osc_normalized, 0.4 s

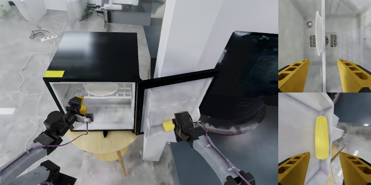R 413 -156 175, 60 10 -79, -68 -47 -57, 66. L 322 353 298, 99 -11 -1, -1 -1 -100, 64. Camera -114 -39 991, 65 15 -75, 29 -96 6

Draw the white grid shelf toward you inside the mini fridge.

[0.000, 0.000, 0.000, 0.000, 0.000, 0.000, -0.41, 0.157, 0.077, -0.015, -0.007, 0.010, 0.000, -0.37]
